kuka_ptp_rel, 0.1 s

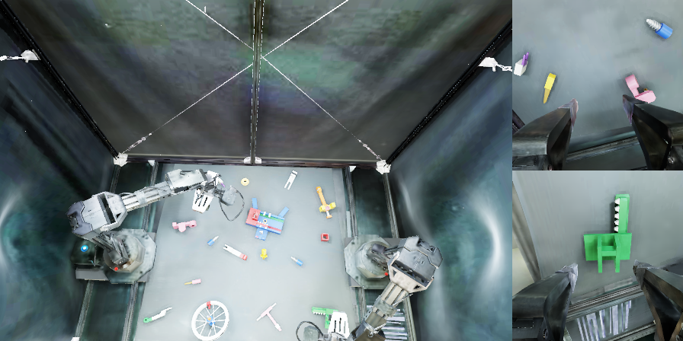R joints 56 6 26 -9 71 67, -232 -289 84, 27 -1 -96, 96 -10 27, 55. L joints 32 2 14 0 72 47, 194 170 152, 0 0 -100, -96 28 0, 47. Camera -202 5 1269, 43 -2 -90, 2 -100 3

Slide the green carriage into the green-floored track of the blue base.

R: PTP_REL {A1 0.09, A2 -0.05, A3 0.15, A4 -0.06, A5 -0.12, A6 0.29}
R: GRIP(56.1)
L: GRIP(47.7)
